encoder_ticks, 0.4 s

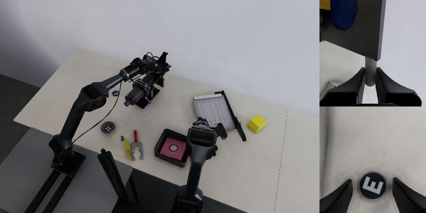R joints 10 112 -53 -37 33 94, 339 -325 18, 21 -30 -93, -82 -57 0, 59. L joints -23 133 -124 2 31 -97, 594 13 216, 74 -33 -59, 58 -15 80, 15. Camera -275 -278 1154, 54 21 -82, 36 -93 0
2165,3322,1442,1623,2421,3117,59,1781,3563,635,2066,2406,941,15

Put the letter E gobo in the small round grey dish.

2163,3334,1450,1605,2400,3133,60,1781,3562,644,2067,2392,939,0
